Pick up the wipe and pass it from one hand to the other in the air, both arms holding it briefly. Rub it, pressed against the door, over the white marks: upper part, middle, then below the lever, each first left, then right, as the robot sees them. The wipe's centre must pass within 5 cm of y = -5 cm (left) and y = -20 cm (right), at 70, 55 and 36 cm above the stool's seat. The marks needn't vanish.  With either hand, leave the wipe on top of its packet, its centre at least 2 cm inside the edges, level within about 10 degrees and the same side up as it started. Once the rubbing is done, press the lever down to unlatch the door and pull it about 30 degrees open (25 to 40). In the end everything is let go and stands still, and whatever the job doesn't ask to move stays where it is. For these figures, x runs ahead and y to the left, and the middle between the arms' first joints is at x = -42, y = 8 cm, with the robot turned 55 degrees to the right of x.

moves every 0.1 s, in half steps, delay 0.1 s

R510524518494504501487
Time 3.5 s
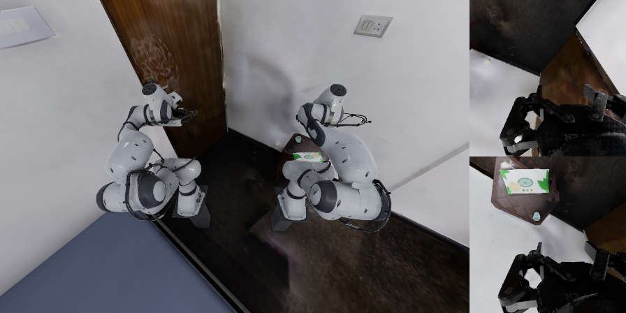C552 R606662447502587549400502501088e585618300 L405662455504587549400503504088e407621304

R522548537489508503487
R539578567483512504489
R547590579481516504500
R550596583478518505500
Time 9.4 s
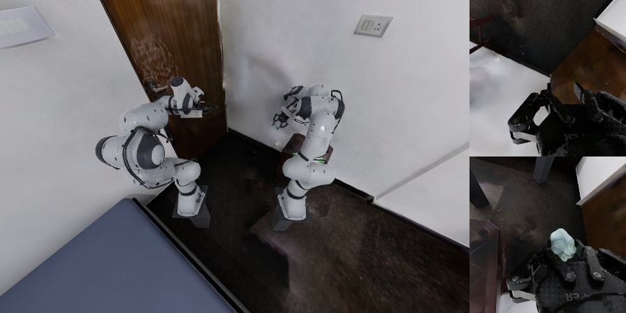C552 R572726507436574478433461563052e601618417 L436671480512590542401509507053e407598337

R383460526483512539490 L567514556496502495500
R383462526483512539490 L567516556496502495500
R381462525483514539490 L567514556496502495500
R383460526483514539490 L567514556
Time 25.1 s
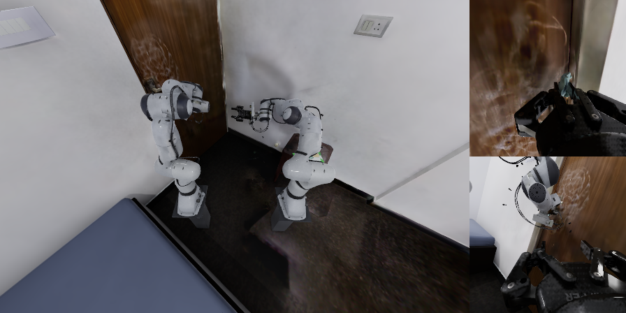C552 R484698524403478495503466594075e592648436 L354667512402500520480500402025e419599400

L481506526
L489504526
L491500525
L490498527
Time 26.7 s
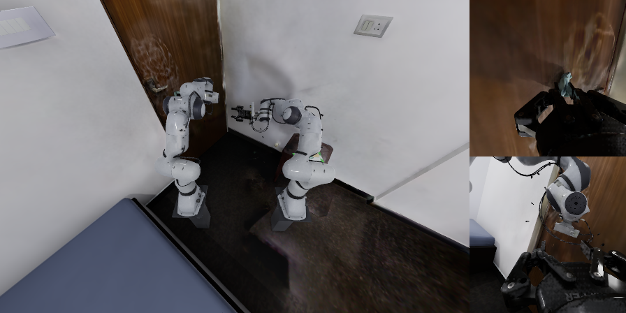C552 R484698524403478495503466594075e592648436 L377668548402500522478499402025e428617423

L600504464489516488490
L601518466478530479490
L583526472473540471490
L574526476472540473490
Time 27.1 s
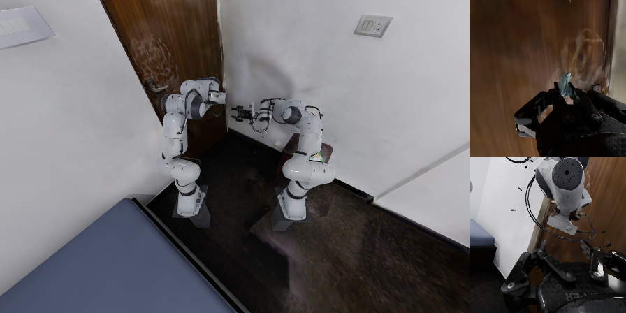C552 R484698524403478495503466594075e592648436 L399670542409517539459491409024e429609413

L577536479472538473490
L578536480474538474490
L581532480472538473490
L579530479472540473490
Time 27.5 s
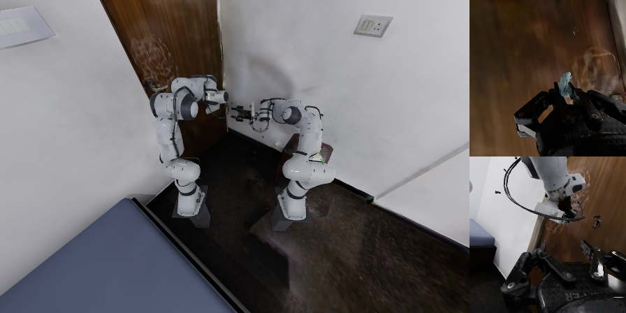C552 R484698524403478495503466594075e592648436 L416677538429543556433484428024e425600400

L579530479470540472490
L579532479470538472490
L579534479470538472490
L584532479472538473490
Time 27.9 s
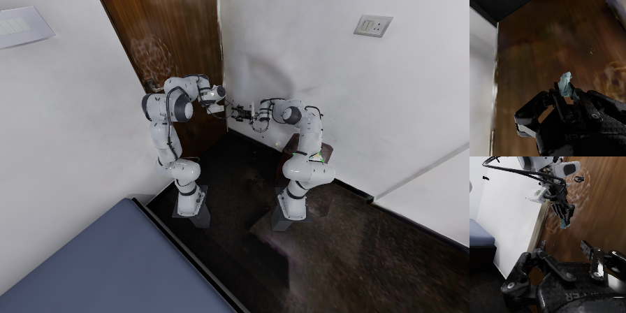C552 R484698524403478495503466594075e592648436 L434683534458567561412487454024e422597393

L583532476472540473490
L583530476470540472490
L583530476470540472490
L582530478470540472490
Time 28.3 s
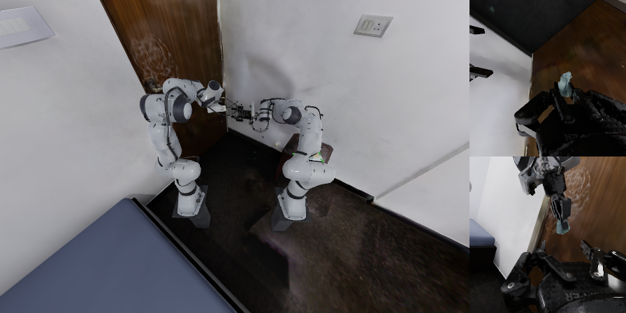C552 R484698524403478495503466594075e592648436 L452690529490584553401499483024e421597392

L585530480470538472490
L584530482471538470490
L564520488479530477490
L542512493485520486490
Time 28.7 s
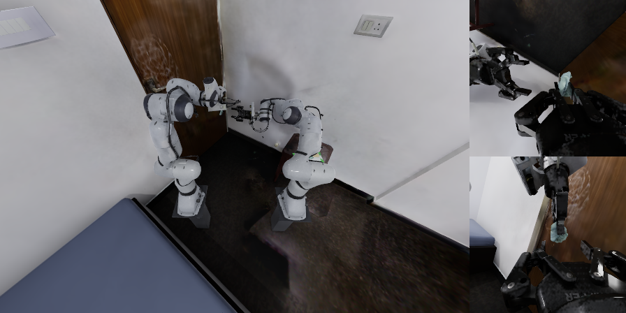C552 R484698524403478495503466594075e592648436 L469696524519592534402517508024e422598395

L517504496494508494490
L506500501
L496500502
hold
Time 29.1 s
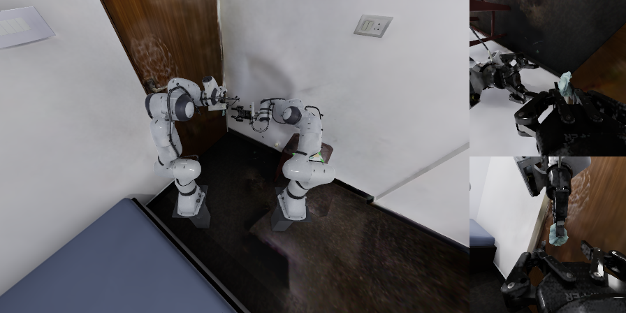C552 R484698524403478495503466594075e591648436 L471697524522592531403520511024e422599397

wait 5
R477494500
R453490499501502498500
R429486501
R425486500502502497500
